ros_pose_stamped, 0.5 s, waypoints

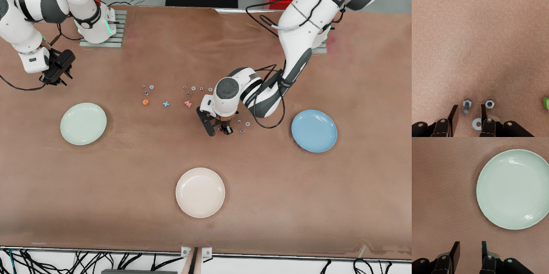R 361 -530 174, 0 1 -100, 88 -47 0, 32. L 486 95 24, -3 -1 -100, -89 -46 3, 33. Camera 870 25 1033, -31 0 -95, -2 100 1
right_pose: {position: {x: 0.3611, y: -0.5301, z: 0.1744}, orientation: {x: -0.858, y: -0.514, z: -0.003, w: 0.001}}
right_gripper: {position: 0.0323}
left_pose: {position: {x: 0.4860, y: 0.0947, z: 0.0237}, orientation: {x: 0.854, y: -0.520, z: -0.010, w: 0.010}}
left_gripper: {position: 0.0328}

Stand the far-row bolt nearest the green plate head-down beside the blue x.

right_pose: {position: {x: 0.3612, y: -0.5301, z: 0.1744}, orientation: {x: -0.858, y: -0.514, z: -0.007, w: 0.002}}
right_gripper: {position: 0.0319}
left_pose: {position: {x: 0.4902, y: 0.0941, z: 0.0228}, orientation: {x: 0.853, y: -0.523, z: 0.002, w: -0.002}}
left_gripper: {position: 0.0324}
